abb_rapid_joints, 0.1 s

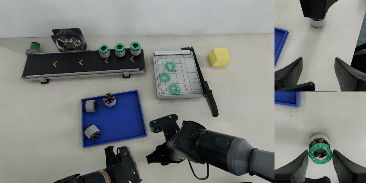R joints 54 93 -43 -1 43 38, 156 -97 29, 2 0 -100, 26 -96 1, 43. L joints -69 89 -22 0 -8 1, 109 21 26, 20 -54 -82, -93 -36 0, 57. Camera 89 9 589, 46 -2 -89, -4 -100 0
T_ROB_R: MoveAbsJ [53.6,92.7,-43.5,-1.1,43.1,38.3], vmax, fine, tool0;
T_ROB_R: g_MoveTo 42.6;
T_ROB_L: MoveAbsJ [-69.2,89.1,-21.8,-0.2,-8.1,1.0], vmax, fine, tool0;
T_ROB_L: g_MoveTo 57.2;

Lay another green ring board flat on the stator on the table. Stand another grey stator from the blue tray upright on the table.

T_ROB_R: MoveAbsJ [53.3,94.1,-43.8,-1.1,41.8,38.1], vmax, fine, tool0;
T_ROB_R: g_MoveTo 35.9;
T_ROB_L: g_MoveTo 57.8;
